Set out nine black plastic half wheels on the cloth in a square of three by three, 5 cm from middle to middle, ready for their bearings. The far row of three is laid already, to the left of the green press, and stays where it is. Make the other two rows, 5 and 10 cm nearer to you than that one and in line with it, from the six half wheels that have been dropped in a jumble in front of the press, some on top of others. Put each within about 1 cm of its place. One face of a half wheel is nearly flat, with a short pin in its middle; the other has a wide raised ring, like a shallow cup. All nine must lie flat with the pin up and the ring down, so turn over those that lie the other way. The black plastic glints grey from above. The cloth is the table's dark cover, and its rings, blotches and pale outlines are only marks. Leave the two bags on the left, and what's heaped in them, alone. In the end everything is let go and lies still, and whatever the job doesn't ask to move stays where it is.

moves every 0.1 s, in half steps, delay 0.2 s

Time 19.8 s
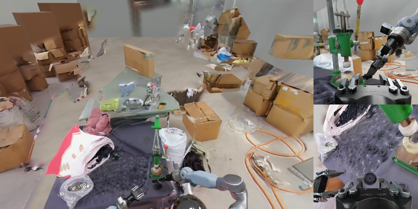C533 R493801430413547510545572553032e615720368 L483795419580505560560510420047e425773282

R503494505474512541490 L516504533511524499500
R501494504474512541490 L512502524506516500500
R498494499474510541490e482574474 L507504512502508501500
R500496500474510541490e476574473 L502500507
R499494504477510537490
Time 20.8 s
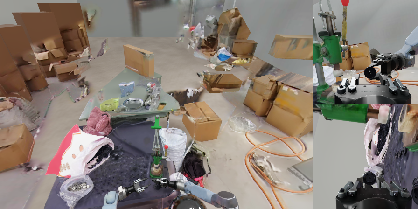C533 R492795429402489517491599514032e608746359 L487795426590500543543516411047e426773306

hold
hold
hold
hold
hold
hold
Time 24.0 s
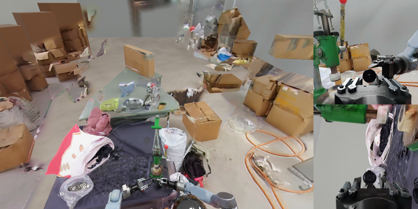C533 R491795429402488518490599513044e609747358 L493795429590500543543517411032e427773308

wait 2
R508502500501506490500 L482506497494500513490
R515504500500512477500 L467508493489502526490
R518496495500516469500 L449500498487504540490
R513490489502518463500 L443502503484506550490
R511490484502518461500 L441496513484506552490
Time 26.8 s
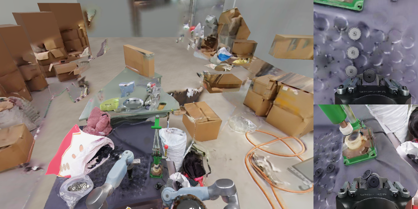C533 R508812428484574565593534484044e605728370 L446814439499600500512500401032e419729353

R501528498 L500526494e499490504
R501522498 L501520498e500482508
R499516498e502520492 L490512499
R500512500e505518491 L493506502
R501510498 L496506501
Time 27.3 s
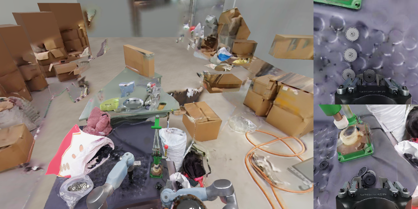C533 R509817428486575565594531484044e603730370 L446820438500600500512500401032e419729353

R501504502500500500478 L498504499500500500514
R500502500501500502478 L502504499500502500514e501488504
R498500499499500502485 L502504499498502499510e501488504
R499502498500500500491 L496498501
R498500499500500500491
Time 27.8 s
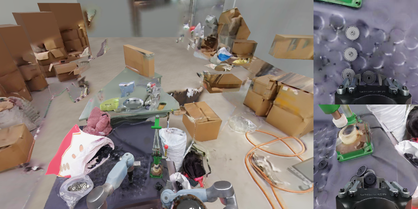C533 R509818428486575565593532484031e604732369 L446821438500600499512499401044e419728353

R498500499500500500491
hold
R501488498 L502486501
R501476498 L500474500
R498454501 L499458502
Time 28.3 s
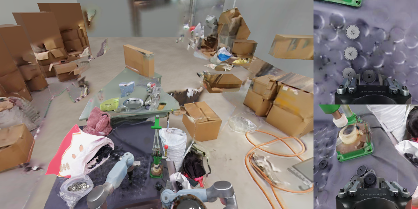C533 R509818428486575565594531484031e604731369 L446820438500600499511499401044e419726354

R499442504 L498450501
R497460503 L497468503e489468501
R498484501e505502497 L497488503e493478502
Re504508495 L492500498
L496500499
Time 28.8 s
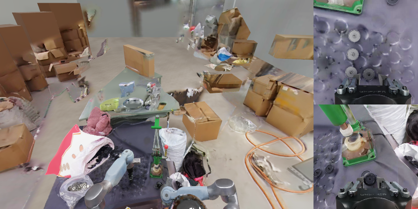C533 R509809428486575565594532484025e605728370 L446812438500600499511499401044e417722354

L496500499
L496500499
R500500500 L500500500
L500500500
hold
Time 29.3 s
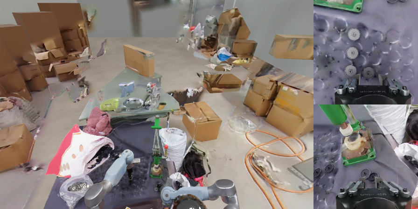C533 R509809428486575565593532484022e606728370 L446812438500600499512499401044e417722354

hold
R499500498499488496522
R498498493498474491522
R500498492499462487515
R497502489500452484500
R499506489501450482500
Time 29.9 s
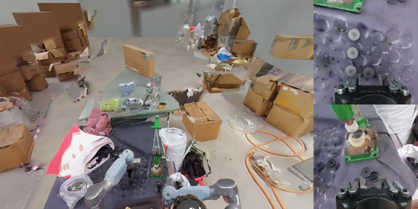C533 R508809427479576561596526501043e609725369 L446812438500600499511499401044e417722354

R499506489500452484500e524474496
R501506490500452484500e522478496
R500508492498452483500
R501508496501452482500
R504508499501452482500
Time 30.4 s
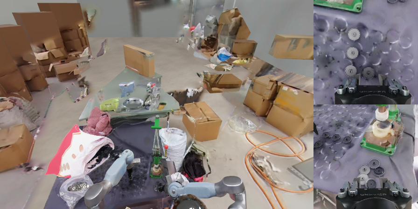C533 R506811422465581546588512546044e614717369 L446812438500600499511499401044e417722354

R504510499500458484500
R503508503501466488500
R504508501500476492500
R505506505500484492500
R501502504499492496500e483468510
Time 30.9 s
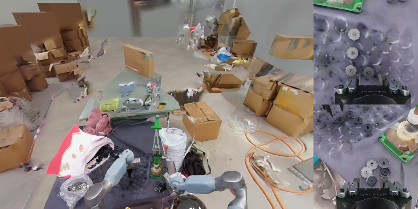C533 R506814421460586532566502576044e612708372 L446812438500600499512499401044e417722354

R501500504e488474507
R505500505
hold
hold
hold
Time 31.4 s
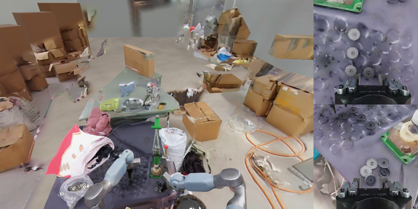C533 R506814422461587531564501577044e611705373 L446812438500600499512499401044e417722354

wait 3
R501510502
R503522505
R504528501
R502528499e483494508
R501520498e481486509
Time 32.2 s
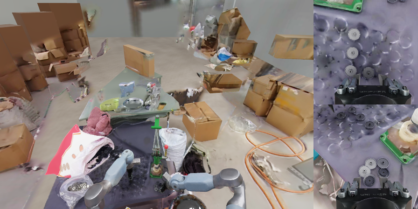C533 R506817423461586531564501577044e610705373 L446812438500600499512499401044e417722354

R504514501
R501508502
R500508500
R501506498500498500478
R501504498500498500478e495492503
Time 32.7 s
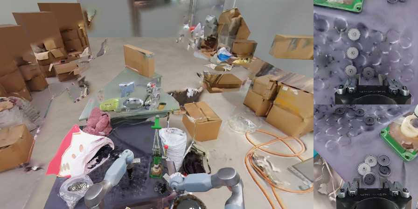C533 R506820423461586531564501577044e607704374 L446812438500600499512499401044e417722354

R501502498500500500485e495492503
R503502497501500498491
R503502497501500498491
R501502496500500500491
R501490498
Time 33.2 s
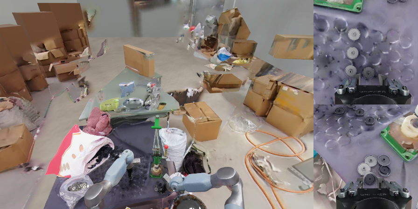C533 R506820423461586532564501577031e607703374 L446812438500600499512499401044e417722354

R501476498
R499456502
R496442505
R496460505
R497484503e496482501
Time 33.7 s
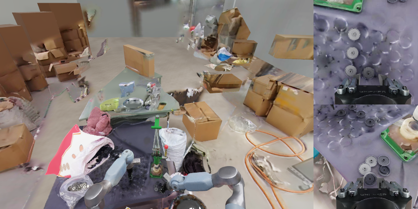C533 R507814422461587531564501577031e608701374 L446812438500600499512499401044e417722354

Re495488503
R499496502
R499496502
hold
hold
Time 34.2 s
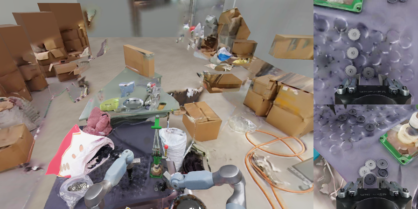C533 R507812422461586531564501577031e608698374 L446812438500600499512499401044e417722354

hold
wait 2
R498492499493500511490 L507488498506502487500
R496486499485500523490 L514476495509502475500
R498480514482504535490 L524470488514504462500
R492478512476504541490 L544470483519506453500
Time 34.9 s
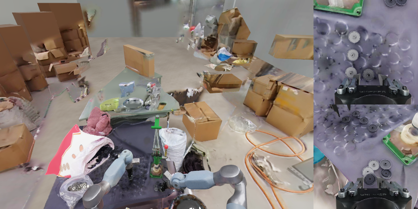C533 R505809421450583525562515577031e612699372 L448809438513599504511503401044e411722348

R492478514476504541490 L546474475518506451500e445510427
R491478518476506543490 L550478476518506451500e456512434
R489484518474506543490 L546482475519506453500
R490488520474506543490 L549486474517504453500
R488486522476506543490 L551488474517504453500
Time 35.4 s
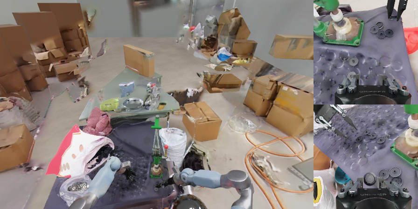C533 R501804422423563509551552569031e618708368 L460802434551584518510515402044e401726334

R488490522476504541490 L550488476517506453500
R484490521474504543490e475582493 L548490476517506453500
R486492521474506543490e467588491 L545492481517504453500
R486496521474506543490 L547496482517502453500
R484496521474504541490 L550498483518502451500
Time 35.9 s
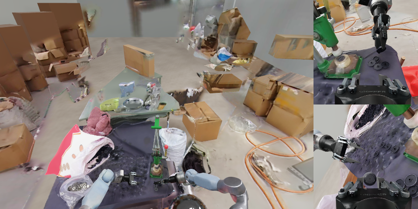C533 R495798425404528500524582551031e613725367 L474796428583549526514527405044e400735324

R488498522478504535490 L545502487514504458500e540574497
R494502521481506530490 L535506493510504465500e549574503
R498504516486506521490 L524498502510500472500
R499506512490504514490 L514506504507498483500
R502502509496502507490 L505504504502498492500
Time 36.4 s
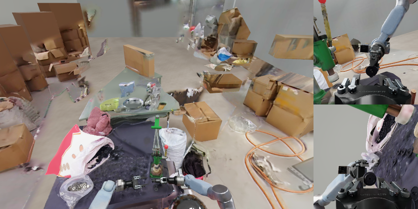C533 R490796427400496500496594534031e601741365 L485795425595513527521533408044e407748322

R503504505 Le511514499
R503502503 Le509510498
hold
hold
hold
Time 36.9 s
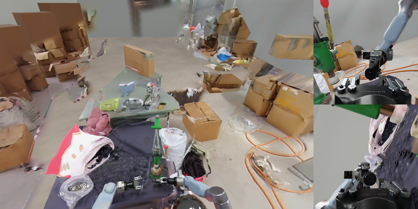C533 R490796428400493500493594533031e597744365 L486795426596509528523533409044e410752323

hold
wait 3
L510502501
L520506503
L524504502
L519502499e518522497
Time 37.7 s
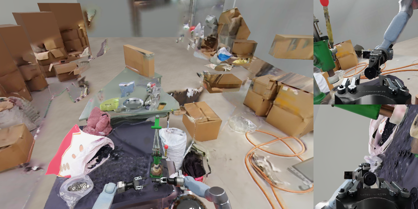C533 R490796428400493501493594533031e597744365 L487796426595510528524533409044e411753322

L515500500e518524495
L513496506
L515496506
L510496503
L508496502
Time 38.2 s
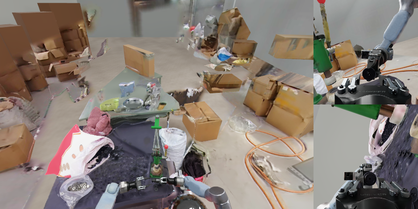C533 R490796428400493501493594533031e597744365 L491797427596510528523533408044e414756322

L510498503e517518498
L508498502500502500477e515518498
L501494502501500498477
L497496503501498498485
L498496501502500499491
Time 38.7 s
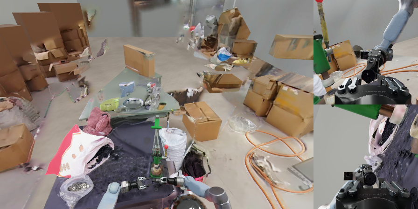C533 R490796428400493500493594532031e597744365 L493797427596510527523533408031e416758322

L498496501502500501491
L498498501500500500491
hold
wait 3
R501500502500500500515
R501500502500500500515
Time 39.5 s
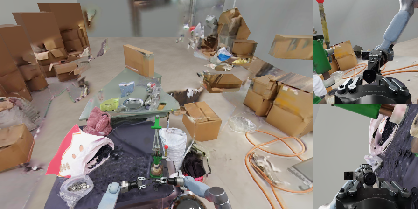C533 R490796428400493500493594532031e597744365 L493796427596509527523533408031e416758322

R500500500500500500511
R497498495
R497498495
hold
hold
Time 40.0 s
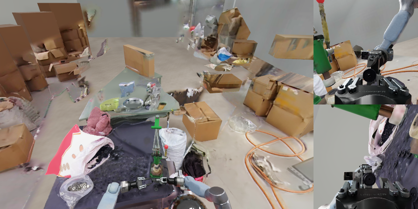C533 R491796428400493501494594532044e598744364 L492796427596509527523533408031e414757322

R523500498 L492500500497498512490
R548500499 L480502499491498525490
R576502496 L470500496488498538490
R588500491 L468502502484498543490
R594498490 L471500507485498546490
R592496490 L473506513485498548490
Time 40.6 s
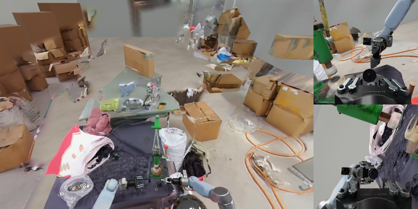C533 R505796428400492501493594533044e605742363 L485799428589536528518528406031e408751321

R591494487 L477508516485498546490e495470532
R592494488e551496474 L476510518483498545490e507476543
R592494488e547498473 L480514519483498545490
R593492492 L485516523485498546490
R581498491 L488520522483498545490
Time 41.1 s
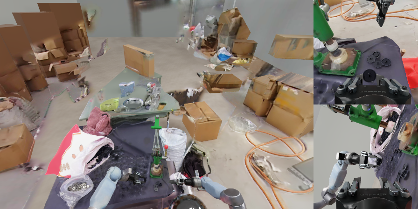C533 R529794425400493500493594533044e618740358 L476804432562575522512518402031e407741329

R571500492 L488524522481498547490
R549500495 L486528521483498547490
R535496499 L488532520483498547490
R515496500 L491534512485496541490
R506496502 L493530509486496538490e555462565
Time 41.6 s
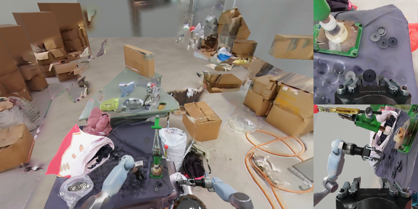C533 R545793423400495501495594533044e626740352 L471811437523597508510506401031e416734347

L491526504488498530490e545460554
L495518505491500525490
L493522502496498515490
L498524499
L494520498
